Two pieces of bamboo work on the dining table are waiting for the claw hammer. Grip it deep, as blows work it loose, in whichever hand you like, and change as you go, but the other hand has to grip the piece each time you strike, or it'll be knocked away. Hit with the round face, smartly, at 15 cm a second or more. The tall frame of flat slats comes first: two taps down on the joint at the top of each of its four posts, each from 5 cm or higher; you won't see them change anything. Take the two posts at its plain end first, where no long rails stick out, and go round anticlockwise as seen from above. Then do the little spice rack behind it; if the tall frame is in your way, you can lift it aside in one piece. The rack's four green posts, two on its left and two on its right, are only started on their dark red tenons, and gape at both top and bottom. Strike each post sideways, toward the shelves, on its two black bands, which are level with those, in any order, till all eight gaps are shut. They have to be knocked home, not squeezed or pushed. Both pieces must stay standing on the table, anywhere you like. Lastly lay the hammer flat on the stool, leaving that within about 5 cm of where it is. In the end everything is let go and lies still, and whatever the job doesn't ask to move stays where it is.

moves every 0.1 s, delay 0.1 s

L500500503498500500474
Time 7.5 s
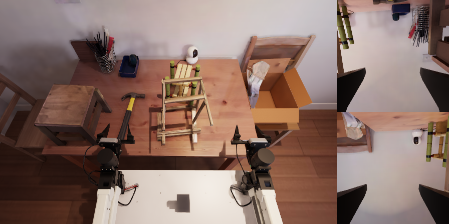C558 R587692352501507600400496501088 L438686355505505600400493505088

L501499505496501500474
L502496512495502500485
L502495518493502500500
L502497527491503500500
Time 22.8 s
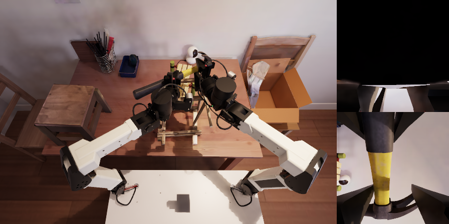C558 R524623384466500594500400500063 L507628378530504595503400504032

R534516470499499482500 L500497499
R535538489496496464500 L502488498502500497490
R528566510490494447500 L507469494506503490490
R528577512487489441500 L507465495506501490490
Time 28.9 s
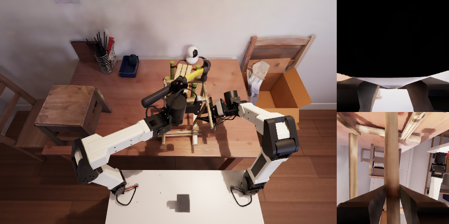C558 R530695366404528497507512401020 L509636377514507599503400506032

L500466500499501505490
L501440500498501506490
L499428499
L499457499
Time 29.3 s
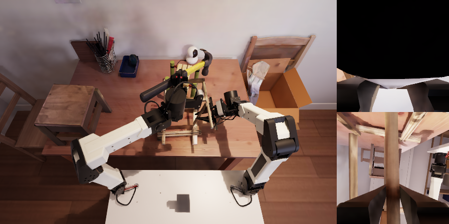C558 R530695366404528497507512401020 L510621378514506599503400505033

L500493500498500503490
L503542502497500506490
L503568501498500505490
L501575501
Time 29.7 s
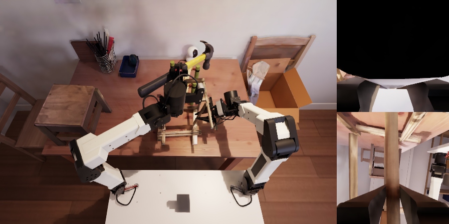C558 R530695366404528497507512401020 L509622377513507599503400506032

L499567500
L497506500
L500465501499501505490
L501457500498501506490
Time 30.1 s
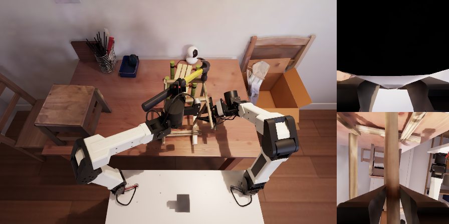C558 R530695366404529497507512401020 L509635377513505599501400505032

L499462499
L500485500
L501502501498500504490
L501507501498500504490
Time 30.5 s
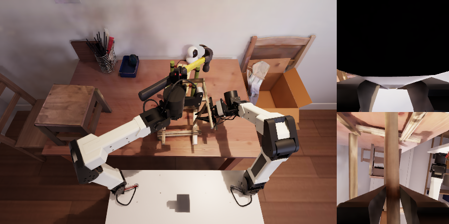C558 R530695366404529497507512401020 L509622377514505599502400505032

L501504500
L500500500
hold
hold
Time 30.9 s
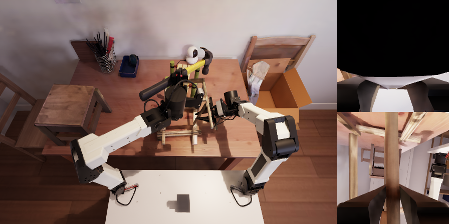C558 R530695366404529497507512401020 L510624377514507599504400506032

L491497500
L482496500
L463492499
L450490499
L439488499
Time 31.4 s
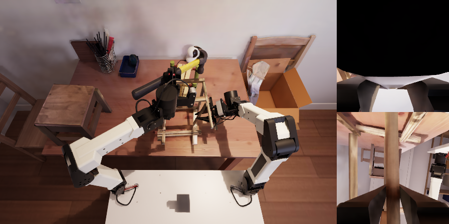C558 R530695366404529497507512401020 L501622378515507599504400506032

L436488498
L441491498
L448493498
L464497498499503501490
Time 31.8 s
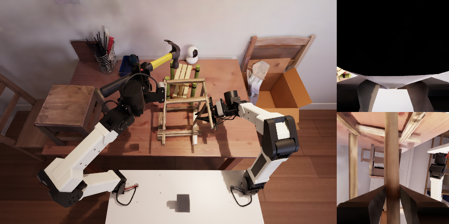C558 R530695366404529497507512401020 L475616378511506599503400505032

L477499498499503501490
L493501499499504501490
L501501499499503500490
L503528499
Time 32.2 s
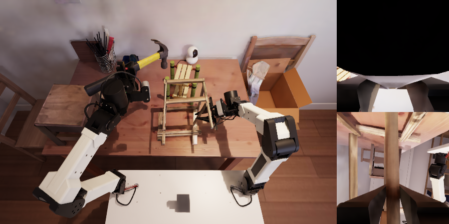C558 R530695366404529497507512401020 L466616378512507599503400507032

L501555499
L500572501
L500571501
L500506500504501498490
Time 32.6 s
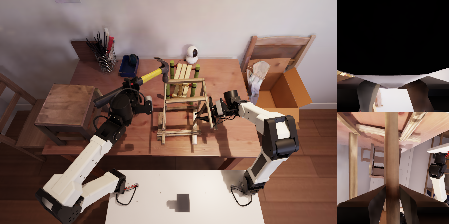C558 R530695366404528497507513401020 L466636378513508599502400507033

L503464500498502502490
L503439500497502503490
L500426498
L500454499
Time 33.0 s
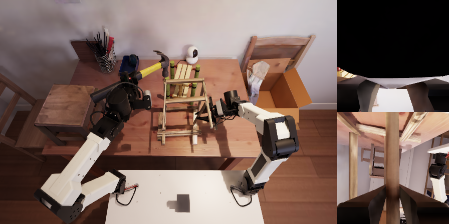C558 R530695367404528497507513401020 L466622378514507599503400507033

L501489500
L502541502495500503490
L502570502496500503490
L501577501
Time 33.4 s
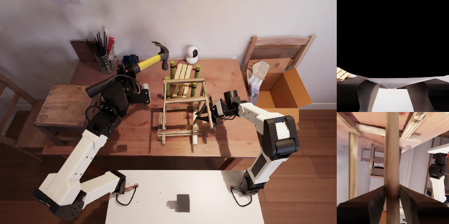C558 R530695366404528497507513401020 L466622378514507599503400507033

L500567500
L500504499504500498490
L502466501498501502490
L501457500497501503490
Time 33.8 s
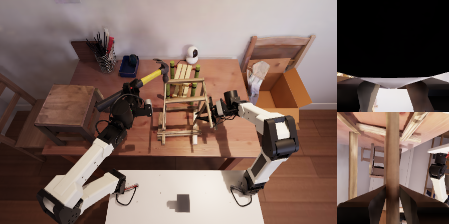C558 R530695367404528497507513401020 L466636378513506599502400506032

L500460498
L500481499
hold
L501506501497500502490
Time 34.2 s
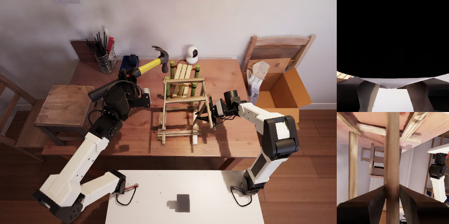C558 R530695367404528497507513401020 L466623378514505599502400505032

L501503501
hold
L500496499
L500497499
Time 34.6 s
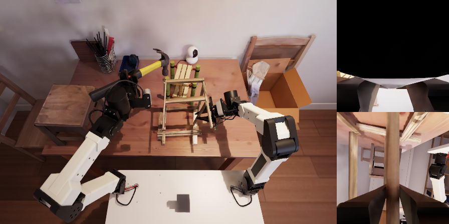C558 R530695367404528497507513401020 L467625378514509599504400508032

L500498500
hold
hold
hold
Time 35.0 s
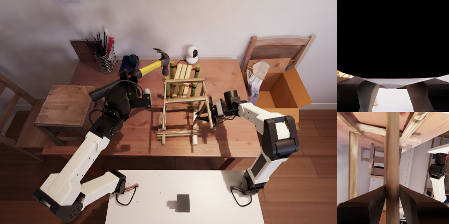C558 R530695367404528497507513401020 L467624378514508599504400508032

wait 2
L500498491
L500496481
L500494462
L501494449
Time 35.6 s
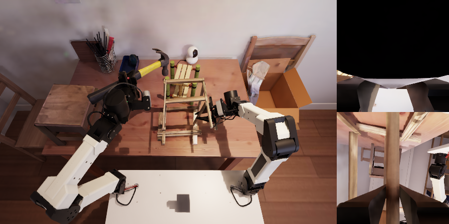C558 R530695367404528497507513401020 L467621373513506599503400506032

L500497450
L499499457
L497503472498497502490
L496505483498497503490
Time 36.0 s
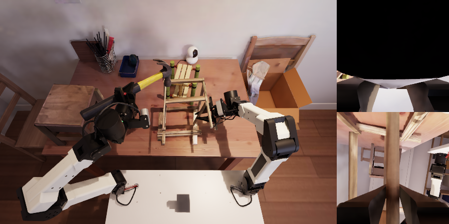C558 R530695367404528497507513401020 L468617354517504598501400504032

L497506493498497503490
L500507498498499504490
L502536500498500504490
L502564500498501503490
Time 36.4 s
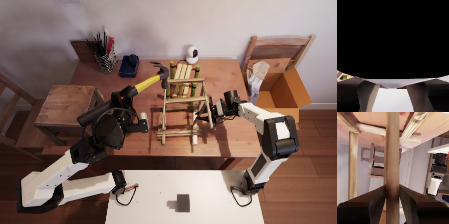C558 R530695367404528497507513401020 L466618351513504599500400504032

L503580501497501504490
L505579501498501503490
L504516500
L504465500498501503490
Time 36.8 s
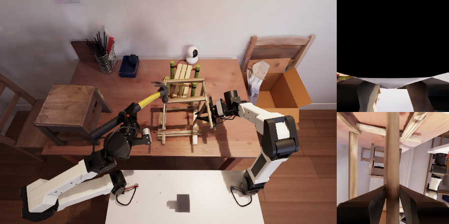C558 R530695367404528497507513401020 L465640351512504599500400504032

L504439500498502505490
L500433499
L501465500498500504490
L503498501497500506490
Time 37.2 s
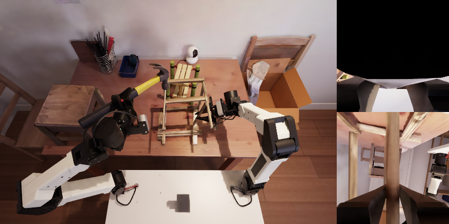C558 R530695367404528497507513401020 L466616351514502599497400502032

L505545502495501508490
L506571501496502507490
L505582501497501505490
L504577501
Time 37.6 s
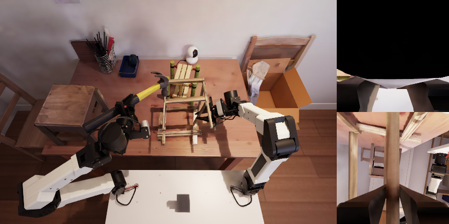C558 R530695367404528497507513401020 L466632351513506599503400505032

L502514500
L503466500498502504490
L504458500498502505490
L501466499
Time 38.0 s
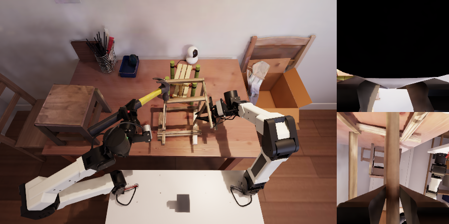C558 R530695367404528497507513401020 L467632351514504599501400504032

L502492500497500505490
L503507501496500507490
L504513501497501506490
L503509501498501504490
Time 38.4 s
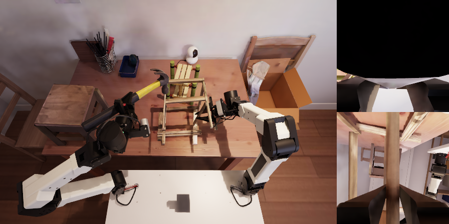C558 R530695367404528497507513401020 L466625351513504599501400504032

L502507500498501503490
L503506500498501503490
L503505500
L502503500
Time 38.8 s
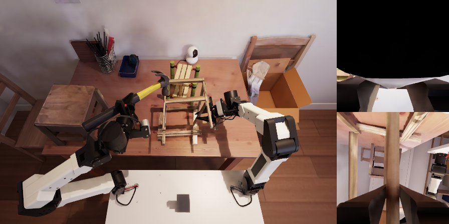C558 R530695367404528497507513401020 L467626351513506599504400505032

hold
hold
hold
L508499500
L516497499
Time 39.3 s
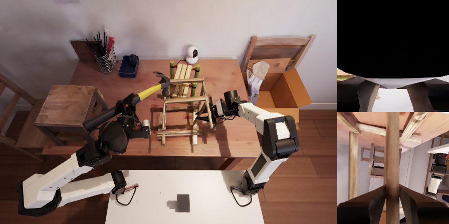C558 R530695367404528497507513401020 L467626351514506599505400506032

L534492498
L547489497
L557485496
L561485495
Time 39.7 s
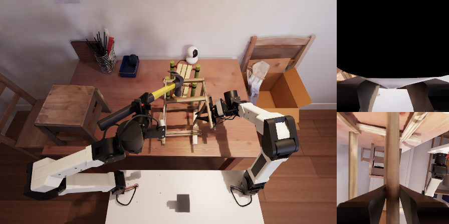C558 R530695367404528497507513401020 L483624349515507599506400506032

L557487496
L552489497
L537492498
L525495498
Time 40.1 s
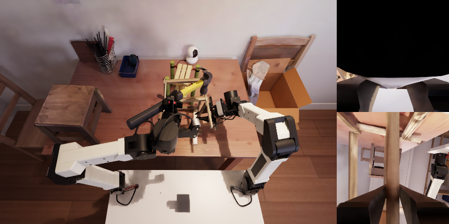C558 R530695367404528497507513401020 L506619347516506599504400505032

L510498499
hold
L498530501
L498559501
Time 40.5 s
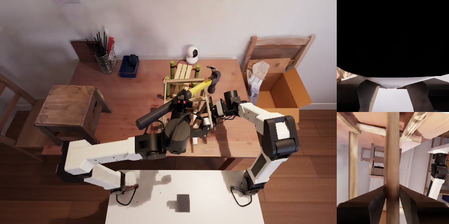C558 R530695367404528497507513401020 L510619347515505599503400505032

L500576501
L500574500
L499512500
L499465501500499506490
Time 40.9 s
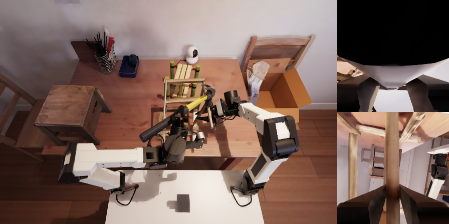C558 R530695367404529497507513401020 L510640346515505599498400505033

L499439501500499508490
L498430500500500503490
L499462500499500505490
L501495500499500508490
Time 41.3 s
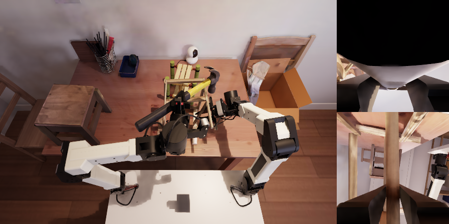C558 R530695367404529497507513401020 L509617347514504599497400504032

L505541500499500509490
L505567500500501507490
L503577500500501505490
L500572501
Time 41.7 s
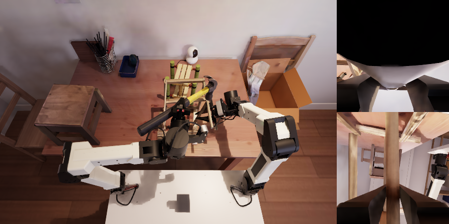C558 R530695367404529497507513401020 L510633346514506599505400505032

L498511501
L500464501500499505490
L500438501499499507490
L498430500500500503490
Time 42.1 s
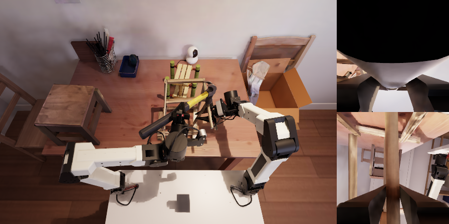C558 R530695367404529497507513401020 L510631347514505599501400505033

L499463500499500505490
L502495500499500507490
L504512500499500509490
L505510500499501507490
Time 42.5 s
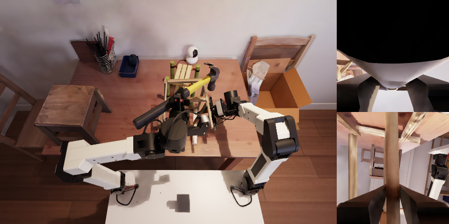C558 R530695367404529497507513401020 L509616347513505599499400505033

L502504500500501504490
L501503500500500503490
L501503500
L501502500
